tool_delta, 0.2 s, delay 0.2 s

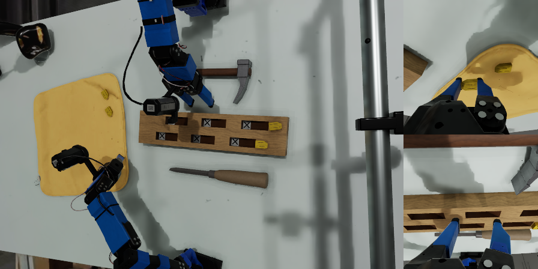R -263 616 67, -1 87 -49, 100 -3 -8, 41. L -509 649 -85, -31 88 36, -72 3 -69, 25. Camera 699, -38 93 -1, 93 38 0

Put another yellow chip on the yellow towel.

R486563512489504479501 L483529511495496492475
